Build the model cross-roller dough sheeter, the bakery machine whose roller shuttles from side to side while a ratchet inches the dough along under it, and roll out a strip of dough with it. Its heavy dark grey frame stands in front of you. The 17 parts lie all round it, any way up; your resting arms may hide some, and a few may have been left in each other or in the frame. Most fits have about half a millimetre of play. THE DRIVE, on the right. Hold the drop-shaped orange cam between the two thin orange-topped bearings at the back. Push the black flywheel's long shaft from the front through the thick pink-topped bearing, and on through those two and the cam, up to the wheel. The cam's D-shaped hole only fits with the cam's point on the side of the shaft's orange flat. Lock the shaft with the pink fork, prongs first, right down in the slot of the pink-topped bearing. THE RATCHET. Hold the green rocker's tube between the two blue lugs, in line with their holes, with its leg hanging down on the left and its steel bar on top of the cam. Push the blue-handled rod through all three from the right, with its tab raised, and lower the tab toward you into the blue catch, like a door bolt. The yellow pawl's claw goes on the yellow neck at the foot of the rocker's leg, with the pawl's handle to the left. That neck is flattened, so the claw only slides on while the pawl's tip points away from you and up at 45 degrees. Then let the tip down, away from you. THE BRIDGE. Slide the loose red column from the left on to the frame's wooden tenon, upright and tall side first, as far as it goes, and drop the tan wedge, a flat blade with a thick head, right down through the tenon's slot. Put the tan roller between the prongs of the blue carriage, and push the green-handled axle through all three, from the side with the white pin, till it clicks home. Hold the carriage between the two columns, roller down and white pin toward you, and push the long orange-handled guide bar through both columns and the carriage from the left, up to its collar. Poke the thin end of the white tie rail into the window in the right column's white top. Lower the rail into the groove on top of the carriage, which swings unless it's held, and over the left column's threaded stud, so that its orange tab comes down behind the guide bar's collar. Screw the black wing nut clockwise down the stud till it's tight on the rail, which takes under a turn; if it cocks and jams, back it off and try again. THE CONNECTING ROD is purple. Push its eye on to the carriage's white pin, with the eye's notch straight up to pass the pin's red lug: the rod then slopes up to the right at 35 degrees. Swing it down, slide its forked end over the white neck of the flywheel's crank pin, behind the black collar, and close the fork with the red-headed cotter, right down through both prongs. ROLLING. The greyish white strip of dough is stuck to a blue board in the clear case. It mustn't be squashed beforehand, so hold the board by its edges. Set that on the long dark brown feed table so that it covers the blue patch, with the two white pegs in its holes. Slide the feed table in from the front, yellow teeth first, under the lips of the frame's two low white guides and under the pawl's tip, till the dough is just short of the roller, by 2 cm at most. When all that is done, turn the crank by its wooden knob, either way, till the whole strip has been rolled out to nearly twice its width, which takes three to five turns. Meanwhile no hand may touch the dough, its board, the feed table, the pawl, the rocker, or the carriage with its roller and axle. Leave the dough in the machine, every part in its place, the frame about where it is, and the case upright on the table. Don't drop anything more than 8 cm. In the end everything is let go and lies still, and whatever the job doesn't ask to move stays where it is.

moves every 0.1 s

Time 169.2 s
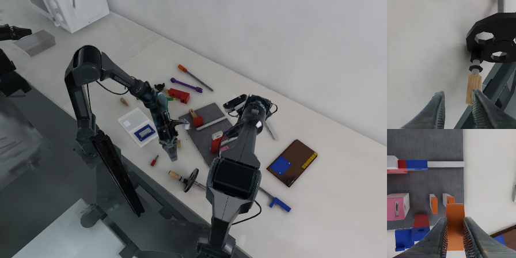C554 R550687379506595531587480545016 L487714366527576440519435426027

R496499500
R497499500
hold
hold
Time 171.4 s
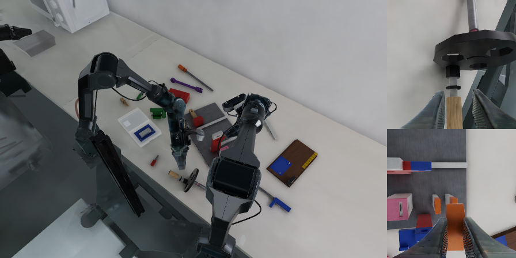C554 R549687379505595530587481546016 L495713357511575435498435424027

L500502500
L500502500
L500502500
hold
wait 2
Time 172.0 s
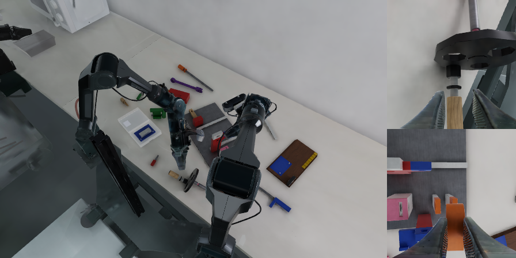C554 R549687379505595530587481546016 L495714357511575435499435424027

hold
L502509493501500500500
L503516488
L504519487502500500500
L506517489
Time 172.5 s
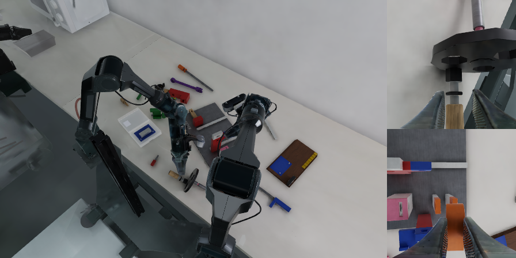C554 R549687379505595530587481546016 L495718353508576436499436424027

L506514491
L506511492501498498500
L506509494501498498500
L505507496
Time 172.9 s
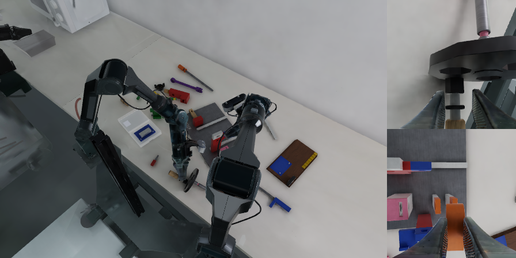C554 R549687379505595530587481546016 L496722350509577436500436423027

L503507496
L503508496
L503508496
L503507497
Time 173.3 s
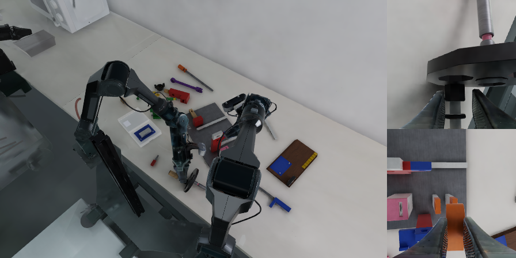C554 R549687379505595530587481546016 L496724349509577436499436423027

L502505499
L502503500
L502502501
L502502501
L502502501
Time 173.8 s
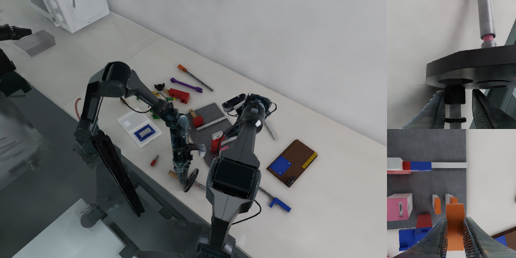C554 R549687379505595530587481546016 L496724348509577436499436423027

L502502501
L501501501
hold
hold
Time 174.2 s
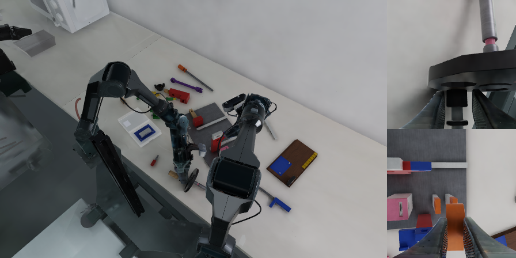C554 R549687379505595530587481546016 L497725349510577437500437423027

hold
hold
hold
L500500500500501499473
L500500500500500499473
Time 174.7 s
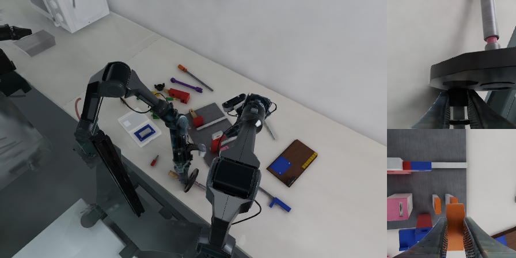C554 R549687379505595530587481546016 L497725349511577437499437423018

L500500500500500500483
L500499500500500500483
L500499500500500500483
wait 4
R500512501 L500489500
R500524501501499501490 L500479500
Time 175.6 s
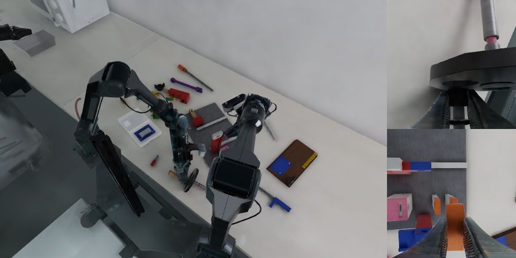C554 R549688379505595531587481545016 L496724349511577438500437422018

R500532501 L501474500504497499490
R500533501 L502473499507494498490
R500521501 L503480498511490496490
R501510501 L504489501514486494490
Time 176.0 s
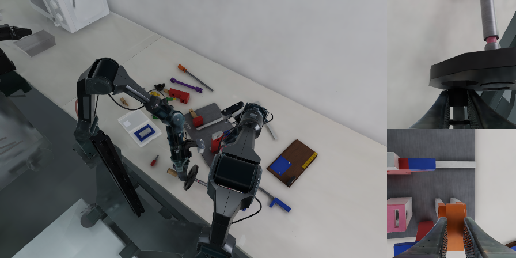C554 R549697379504595531587482546016 L496718348516582446505444417018

R500503500 L506496503515482493490
R500502500 L507497504514480491490
R500502499 L508497505511479489490
R500502499 L510496506509478487490
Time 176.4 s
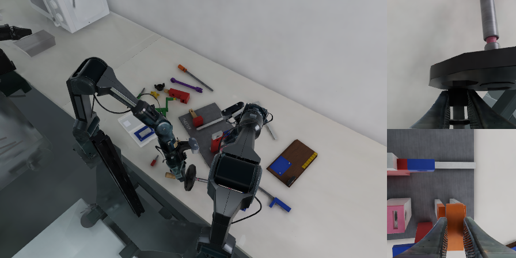C554 R549697379504595531587482546016 L495718349530588463519457412018

L511496506507478485490
L511496506505478483490
L511495506502479482490
L511495506499480480490
